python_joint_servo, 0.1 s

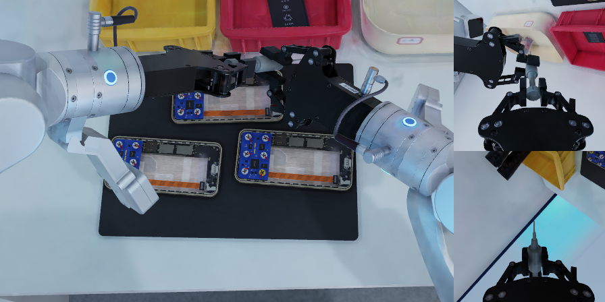R joints 9 10 -16 -120 144 -14 -56, 459 14 240, 63 73 -28, -65 29 -70, 16. L joints -126 53 125 -115 42 -25 -10, 443 49 271, 41 -65 -64, 52 74 -42, 15. Camera 154 -1 861, 32 9 -94, 4 -100 -8
right.servo_j([0.158, 0.167, -0.279, -2.094, 2.518, -0.239, -0.969])
right.gripper.move(0.016)
left.servo_j([-2.199, 0.934, 2.182, -2.004, 0.739, -0.438, -0.169])
left.gripper.move(0.015)

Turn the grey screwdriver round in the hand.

right.gripper.move(0.000)
left.servo_j([-2.199, 0.935, 2.183, -2.004, 0.738, -0.436, -0.168])
left.gripper.move(0.000)
